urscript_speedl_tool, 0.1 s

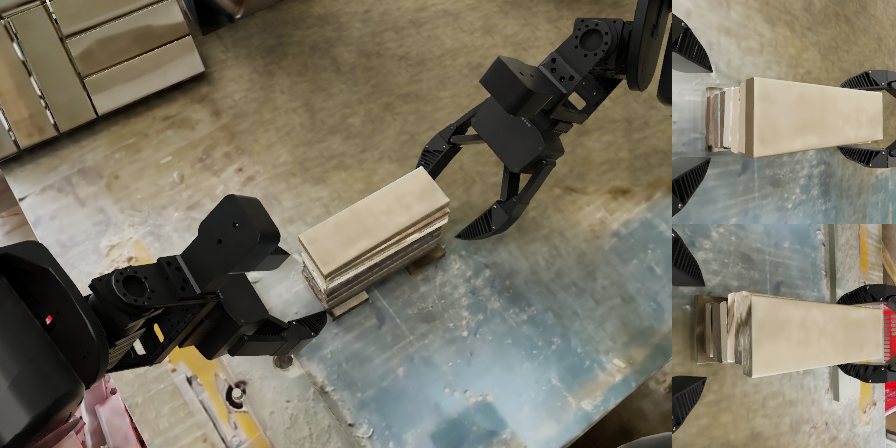R 116 630 332, -58 72 -37, -53 0 85, 72. L -38 630 239, 58 72 38, 53 2 -85, 71. Camera 670, 0 89 45, 100 0 0

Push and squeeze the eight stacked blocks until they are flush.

speedl(in_tool([0.023, -0.003, 0.064, -0.01, 0.17, 0.03]), a=5) # right
rq_move(61) # right
speedl(in_tool([0.014, 0.001, 0.055, -0.03, 0.14, -0.06]), a=5) # left
rq_move(60) # left
